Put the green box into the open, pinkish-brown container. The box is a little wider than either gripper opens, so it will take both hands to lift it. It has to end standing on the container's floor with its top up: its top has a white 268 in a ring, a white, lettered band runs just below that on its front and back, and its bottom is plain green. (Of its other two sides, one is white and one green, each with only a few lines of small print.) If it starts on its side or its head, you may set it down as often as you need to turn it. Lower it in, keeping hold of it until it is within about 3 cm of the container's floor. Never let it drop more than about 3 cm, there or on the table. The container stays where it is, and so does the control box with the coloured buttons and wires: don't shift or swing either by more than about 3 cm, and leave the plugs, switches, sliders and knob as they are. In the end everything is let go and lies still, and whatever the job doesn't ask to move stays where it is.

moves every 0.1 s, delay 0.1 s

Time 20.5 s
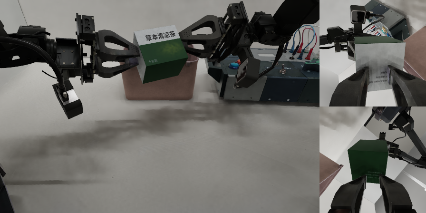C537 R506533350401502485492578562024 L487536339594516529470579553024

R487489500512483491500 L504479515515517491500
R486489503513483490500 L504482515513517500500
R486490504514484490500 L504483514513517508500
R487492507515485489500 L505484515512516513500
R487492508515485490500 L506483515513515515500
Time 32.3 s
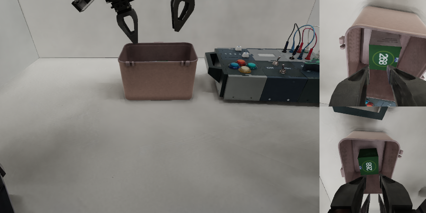C537 R509536385476597493496507600024 L481542381527596493491510599024

R504491506503501500500 L500478507506500498500
R504491506504501500500 L501478507506500498500
R504490506504501500500 L501478507506500498500
R503491506503501500500 L501479506505500498500
R504491505 L500478507506500498500
R504490506503501501500 L501478506506500498500
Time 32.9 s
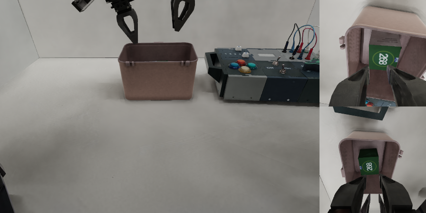C537 R509536386476597493497506600024 L481542381527596493491510599024

R504491506503501501500 L501478507506500498500
R503490506503500501500 L501478507506500498500
R504490506504500500500 L501479506505500498500
R504491506503501500500 L501479507505500498500
R504491506503501500500 L500479507506500498500
R503491506504500501500 L500479507506500498500
R503491506504500501500 L500480507505500498500
R504491506503501500500 L501480506505500498500
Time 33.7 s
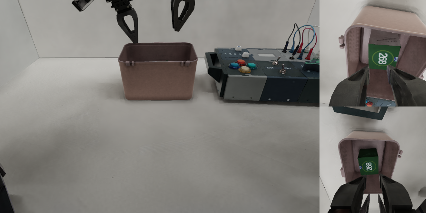C537 R509536386476597493497506600024 L481542381527596493491510599024

R504491505 L501480506505500498500
R504491505 L500480506505500498500
R504491506503500500500 L501479506505500498500
R504491506503501500500 L501479506505500498500
R504491506503501500500 L501480506505500498500
R503490506504500501500 L500480507506500498500
R503490506504500501500 L500480507506500498500
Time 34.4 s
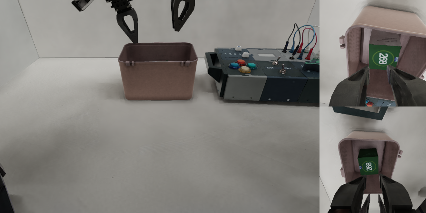C537 R509536385476597493497507600024 L481542381527596493491510599024

R503491506503501500500 L500483506505500499500
R504491505503501500500 L500485505504500499500
R504491506503500500500 L500485505504500499500
R503491506503500500500 L501485505504500498500
R504490506504501501500 L500486505504500499500
R504491507504501501500 L500486504503500499500
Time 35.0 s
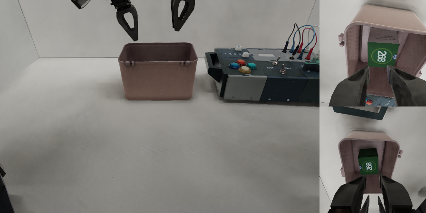C537 R509536385476597493496507600024 L481541382528596494491508599024

R504491505503500500500 L500486504504500499500
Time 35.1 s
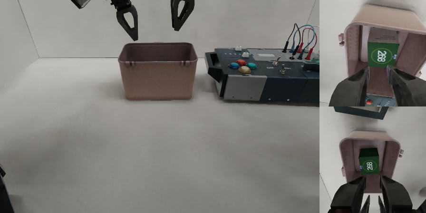C537 R509536386475597493497506600024 L481540382528596494491508599024

done
